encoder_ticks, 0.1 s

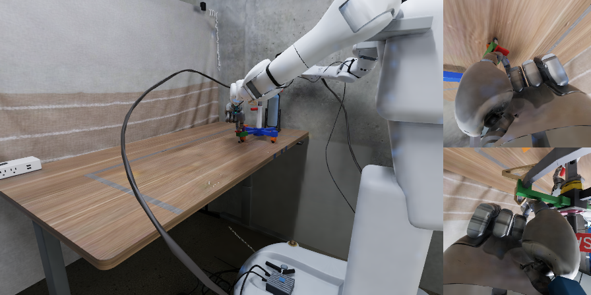R joints -40 -69 0 -63 5 47 37, 572 -439 296, 27 45 -85, -95 -2 -31, 0, tips -41 -157 227, -41 -161 226, -20 -142 134, 1 -143 131, 21 -149 123. L joints 1 2 72 -62 39 4 -29, 576 -231 70, 0 -1 -100, 86 -51 1, 0, tips -57 161 212, -58 167 214, -32 149 122, -11 151 120, 9 157 112. Camera -16 916 329, 50 -82 -27, -85 -52 0
1593,1269,2050,1326,2108,2588,2472,0,-41,-157,227,-41,-161,226,-20,-142,134,1,-143,131,21,-149,123,2058,2070,2869,1337,2497,2099,1721,0,-57,161,212,-58,167,214,-32,149,122,-11,151,120,9,157,112

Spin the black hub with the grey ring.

1564,1280,2094,1315,2099,2583,2486,0,-41,-157,227,-41,-161,226,-20,-142,134,1,-143,131,21,-149,123,2058,2070,2869,1337,2497,2099,1721,0,-57,161,213,-58,167,214,-32,149,122,-11,151,120,9,157,112
